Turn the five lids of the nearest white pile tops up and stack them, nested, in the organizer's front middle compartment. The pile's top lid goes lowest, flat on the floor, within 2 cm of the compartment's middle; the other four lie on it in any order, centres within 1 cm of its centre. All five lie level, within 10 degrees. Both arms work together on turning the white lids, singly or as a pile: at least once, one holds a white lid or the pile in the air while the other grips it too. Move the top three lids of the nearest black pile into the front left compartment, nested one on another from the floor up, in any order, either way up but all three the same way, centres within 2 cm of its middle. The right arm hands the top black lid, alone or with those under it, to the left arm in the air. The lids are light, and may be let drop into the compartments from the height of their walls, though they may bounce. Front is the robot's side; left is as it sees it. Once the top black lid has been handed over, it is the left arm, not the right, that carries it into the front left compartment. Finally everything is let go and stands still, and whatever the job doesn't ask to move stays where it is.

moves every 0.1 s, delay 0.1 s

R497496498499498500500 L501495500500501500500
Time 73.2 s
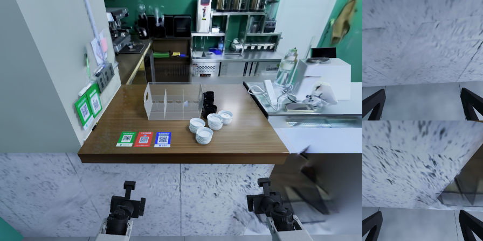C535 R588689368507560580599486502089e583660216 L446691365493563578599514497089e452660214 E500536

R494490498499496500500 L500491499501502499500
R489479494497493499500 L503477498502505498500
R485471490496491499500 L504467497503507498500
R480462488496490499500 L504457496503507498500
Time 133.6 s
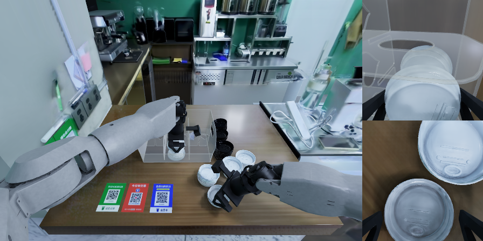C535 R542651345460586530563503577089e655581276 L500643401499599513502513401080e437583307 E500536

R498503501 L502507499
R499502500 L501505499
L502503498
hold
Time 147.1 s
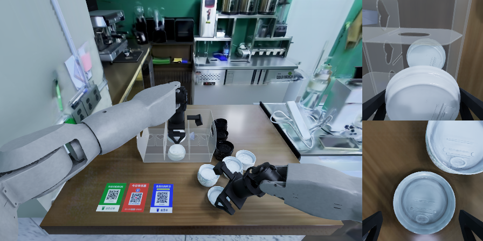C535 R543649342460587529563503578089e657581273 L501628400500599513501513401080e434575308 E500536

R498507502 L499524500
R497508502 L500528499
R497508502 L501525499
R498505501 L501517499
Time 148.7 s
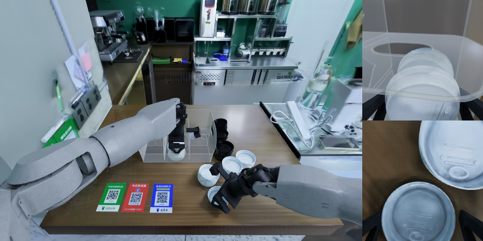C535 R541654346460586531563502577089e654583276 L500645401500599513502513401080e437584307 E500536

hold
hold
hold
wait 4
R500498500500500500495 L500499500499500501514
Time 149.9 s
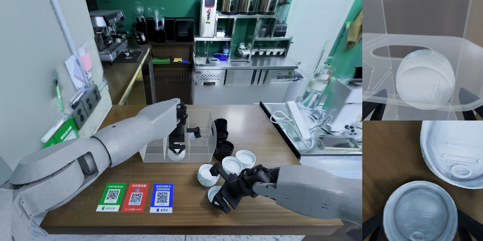C535 R541654345460586530563502577081e654583276 L501645401500599512502512401085e438584307 E500536

R501498500500500500492
R500498500500500500495
R499498500500500500495
R500491502500500500506 L500494501
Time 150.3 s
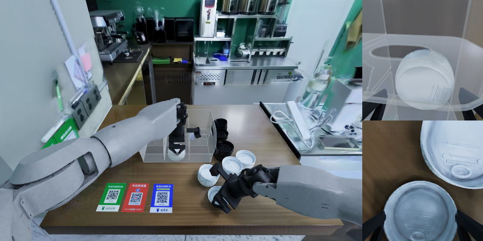C535 R541654345460586530563502577080e654583276 L501645401500599512502512401085e438584307 E500536

R501484503 L500490502
R501466502499500502500 L500477501501500499500
R501449503500500504500 L500466500502500497500
R496441507500500511500 L500455497503501491500
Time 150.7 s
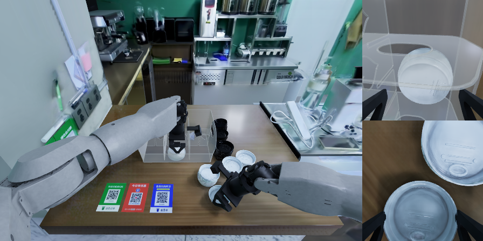C535 R541648345459587528563505577080e655581276 L501641400500599511501511401085e436582307 E500536

R493445508498500516500 L498449497504501485500
R487458510496501519500 L494454494504502482500
R483466513496501519500e501490503 L492465490504502481500
R479475515496501519500e496494508 L492479478503502481506
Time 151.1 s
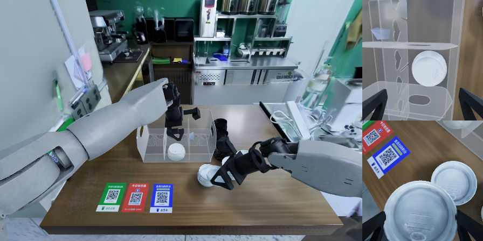C535 R536626348439575525560523577080e658575274 L503620399523596517502518402085e426580303 E500536

R476475516496500518500 L492490469503502482506
R483481513499500511500 L493501476501501490500
R483483512498500512500 L493499476501501490500
R478482513496500517500 L497489472503502484500
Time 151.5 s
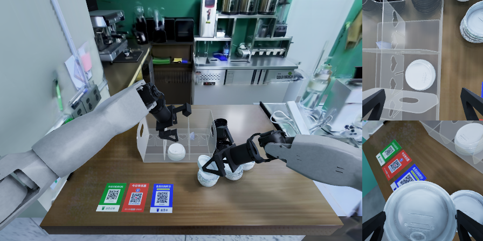C535 R528618353424561521553539575080e656575277 L501615390543588520504521402089e413587294 E500536

R484488511497501512500 L499487477502502487500e482518477
R484490510497501511500 L490497480502500489500e482520475
R479484511496500517500 L494495475503501485500
R475482513496500521500 L500494465502504480500
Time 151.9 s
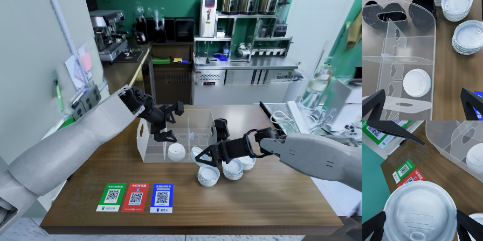C535 R521612358413546519544553573080e653578279 L501608382561576524506526404089e406594285 E500536

R478486513496500519500 L494496471503502481500
R481489510495500519500 L494496477503502481500
R482489510495500520500e483525503 L496497477503503481500
R485490509495500520500e483528501 L498497480503502481500
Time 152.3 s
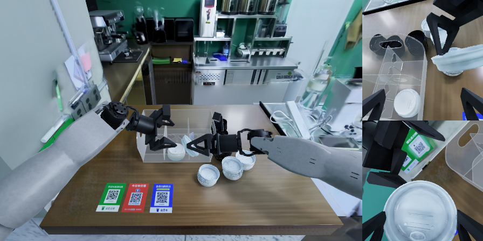C535 R513604363403520517526567570080e647585282 L500603372581554525510529405089e399603272 E500536

R485494507494500520500 L498497483503502481500
R487497504494500519500 L498498486502503481500
R489497504495501519500 L498499489503502481500
R493496503495501520500 L499499493503502481500e511525481
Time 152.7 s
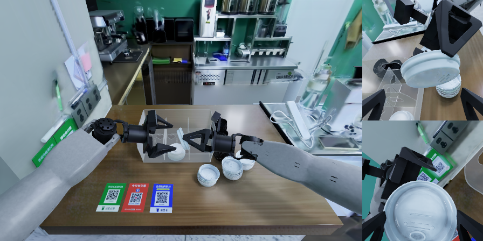C535 R507600366402492516505576565080e640595283 L500600366593527523514532406089e398612262 E500536

R494496503495500520500 L501500495502502481500e516527484
R496500501496500514500 L506502498501502485500
R497502501497500509500 L508502499501501489500
R499499500499500505500e493511496 L508500501501500495500
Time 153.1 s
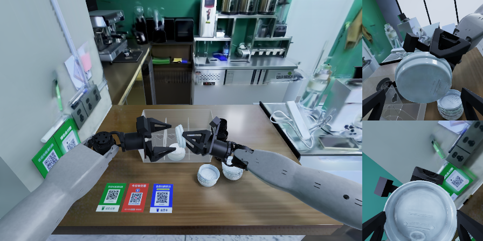C535 R505599366406470517486579560080e635603282 L500599365598504522519531407089e402620257 E500536

R500499502e496507497 L509500501
L508498502
R500502499 L507497503
L506497503
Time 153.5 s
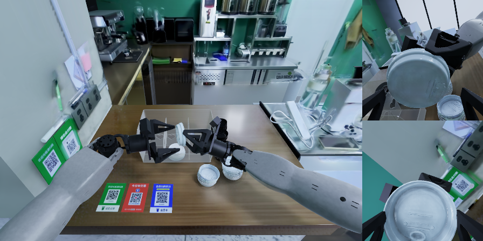C535 R506597367408466518483578560080e633605282 L503599365598501521520532407089e405622257 E500536

L506498503
L504499502
L502499501
hold
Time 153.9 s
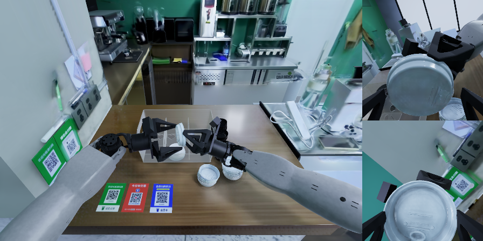C535 R506597367408466517483578560080e633605282 L505598366598500521520532407089e406622258 E500536

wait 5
L501497501
L503495502
L506495503
L509495503
L509497502
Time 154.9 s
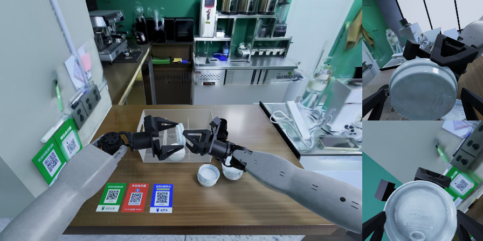C535 R506597367407466518483578560080e633605282 L507597367598501522521532408089e407622259 E500536

L507498501
L504499501500500499495
L501499501500500500495
L500499501500500500492
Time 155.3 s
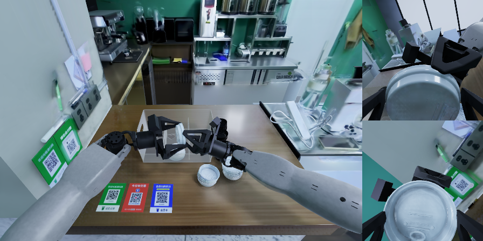C535 R506597367407466518483578560080e633605282 L509597367598500522520532407086e409623260 E500536

L499499501500500500492
L499499500500500500492
L499499501500500500492
L499499501500500500495
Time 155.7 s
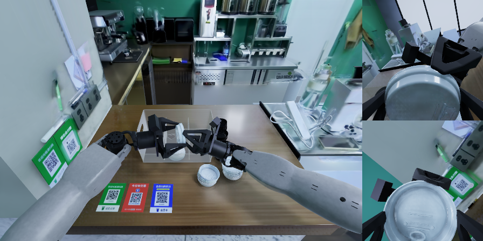C535 R506597367407466518483578560080e633605282 L509597367598500521520532407080e409623260 E500536

L499499501499500500495
R500499500500500500514 L499499501500500500506
R500499500500500500510
R500499500500500500507
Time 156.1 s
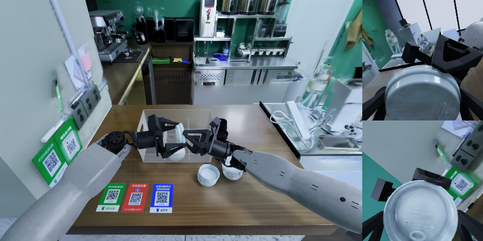C535 R506597367407467518483578560086e634605282 L508597367598501521520532407080e409623260 E500536

R500499501 L501498499
R499498500 L501498499
L501498499
R504498501 L497498498
R508498502 L494498498
R512499504 L491500498
R515499505 L490500498
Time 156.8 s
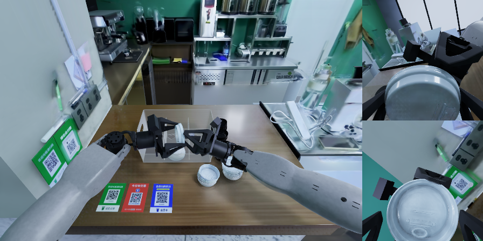C535 R507598367407467517483579560089e634605281 L508598367598501522520532407080e408622260 E500536

R516499506501501494500 L492500504498499505500
R515499507502501489500 L495500509497499510500
R523503513503502484500 L497499518497498516500
R530500518504501482500 L497493525498498518500
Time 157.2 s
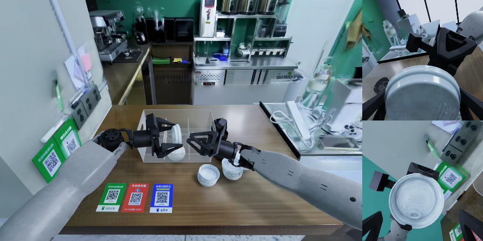C535 R513603369404478518492580559089e638602280 L505599369597511522518530406080e406619262 E500536

R522496514503501489500e510486499 L497492518499499511500
R522499514503501491500e507491498 L497494517499499509500
R524509515502501489500 L498504518497498512500
R527520514501501486500 L499506521497498514500
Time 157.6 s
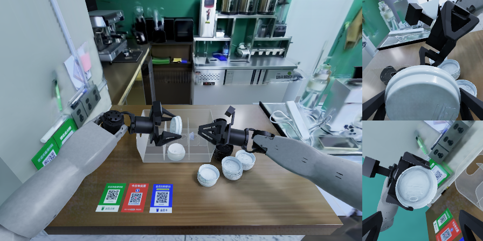C535 R522600374402493517506576564089e643595280 L504598377593529524514530406080e406612271 E500536

R532514519503502486500 L499499522498499513500
R533512521503502486500 L500499523498499513500
R530508521503502487500 L498499524499498513500
R529511519503501486500 L499505523498498514500
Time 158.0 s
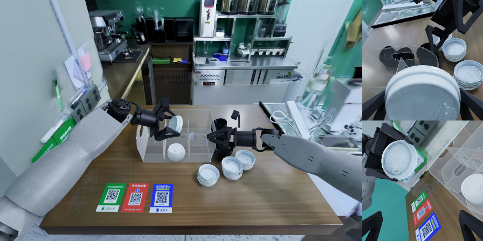C535 R533611380403513518522572565089e646591280 L503602385584548524511529405080e408605279 E500536

R529515518503501485500 L500510522497498515500
R524511515503501488500e501494502 L501508519498498512500
R525509516503501486500e501493502 L501507517498499513500
R526513516503501483500 L500513517496498517500
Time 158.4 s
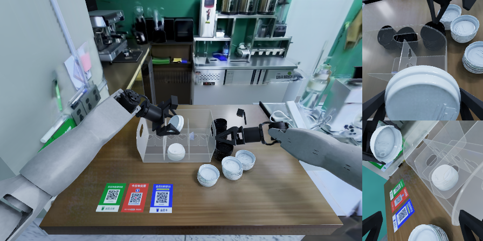C535 R543618386407532520537563568089e647587282 L503607393572565524508527404080e413598287 E500536

R517509511502501488500 L500506513498498512500
R515503511503501488500 L503503509498499511500
R519508512504501484500 L500511508497499516500e515486516
R520508513505501480500 L498517507496497520500
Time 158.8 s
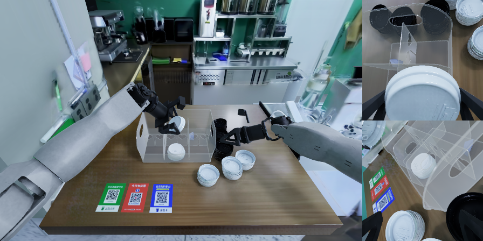C535 R550624390416550522549552570089e647584283 L502613397557579522505523403080e417592294 E500536

R517506512504501480500 L505511503496498519500
R512503509504501481500 L505509501496499519500
R508500507504501481500 L502505503497498519500
R502499503504500481500 L500503503497498519500
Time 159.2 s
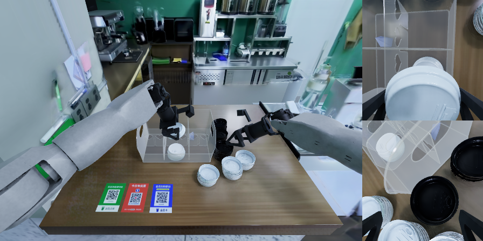C535 R560629395435571527564531570089e647579285 L501621398531594517502517402080e424585300 E500536

R496498501504500481500e495478512 L501503503497498519500
R494495501504500483500e494476513 L503503504497498517500
R495490502504499485500 L504503503498499513500
R495487504503499491500 L503500502499499508500
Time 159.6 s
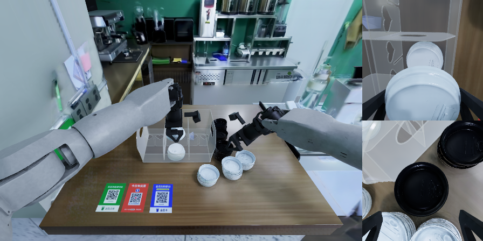C535 R561633394457585531570510571089e645573289 L501624398505599512501512401080e431578306 E500536

R496491502502500496500 L502502501500499503500
R498496501e499487503 L499505502
R499498500500500499500e500486503 L497507502500500501500e500495501
R500497501 L498507501e500494501
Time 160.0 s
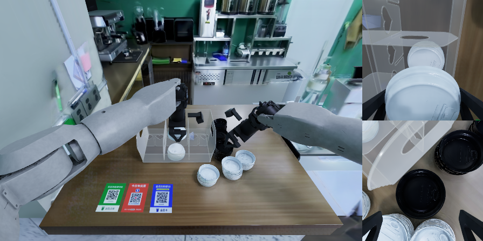C535 R560631395462587532570504571089e644569291 L502625399501599513501513401080e434576308 E500536

R498489505 L499505500
R499497500
R501503498
hold
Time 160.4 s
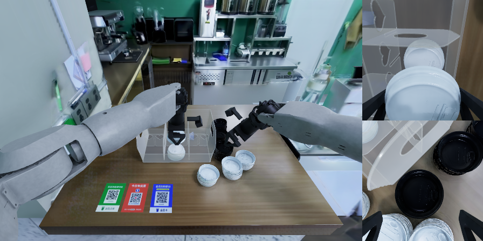C535 R560630396463587533570503571089e644568291 L501629399499599511501511401080e434575308 E500536

hold
R499498500
R499498500
R499498500
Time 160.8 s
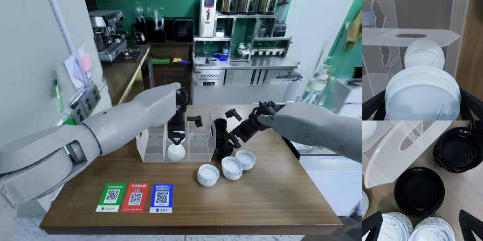C535 R560630395463587533571503571089e644568291 L501629399499599512501512401080e434575308 E500536

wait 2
R499502498
R497505497
R496509498
R496510501
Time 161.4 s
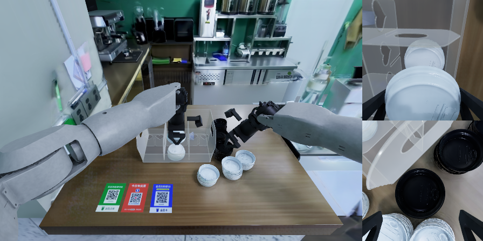C535 R559630395463586534570503571089e644568291 L501629399499599512501512401080e434575308 E500536

R496510502
R496511501
R500507501
R501506502
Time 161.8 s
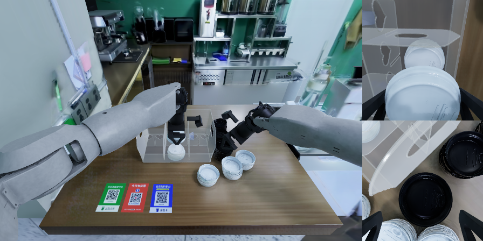C535 R556633395462586533570503572089e642569292 L501629399499599512501512401080e434575308 E500536

R500506503
R499508502
R499507501
R500504501
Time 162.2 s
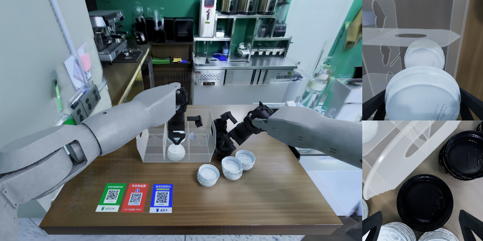C535 R556634396462586533570503572089e641570293 L501629399499599512501512401080e434575308 E500536

R501502501
R502501501
R502501500
R502500500
R502501500
hold
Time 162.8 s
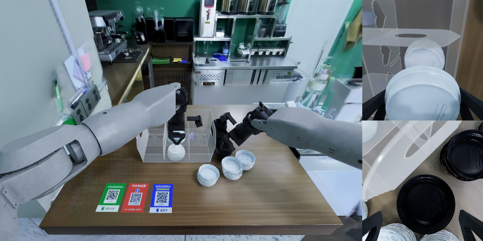C535 R555635396462586533570503572089e641570293 L501629399499599512501512401080e434575308 E500536

hold
hold
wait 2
R501499501 L500507500
R501499501 L500515501
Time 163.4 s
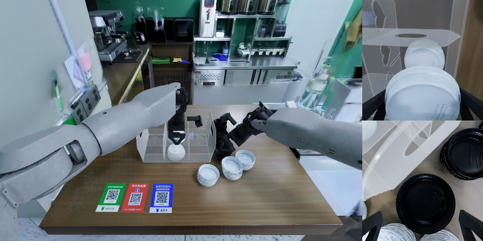C535 R556636396462586533570503571089e641570293 L501629399499599512501512401080e434576308 E500536

R501500502 L500523502
R501502502 L501528500
R501503503 L501526498
R499502501 L502515498
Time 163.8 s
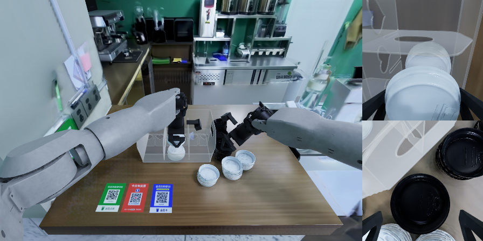C535 R557636398463586534570502571089e641571293 L501637401499599513501513401080e435579308 E500536

R497504501 L501512499
R497505502 L501511500
R497506502 L500511500
R497506501 L500510500
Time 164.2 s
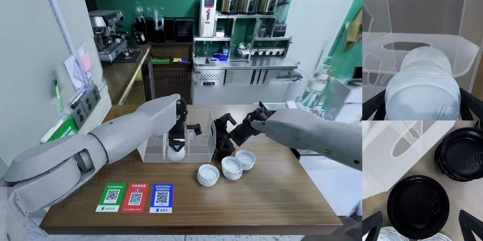C535 R557638398463586534570502571089e640571294 L501640401499599513501513401080e436582307 E500536

R498503501 L500508499
R497504501 L501507498
R497505502 L501506499
R497506501 L501505500
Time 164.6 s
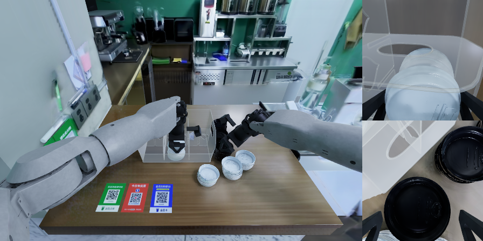C535 R556640399463586534571502571089e639572295 L501643401499599513501513401080e437583307 E500536

R496505500 L500504499
R497503500
R498501500
hold
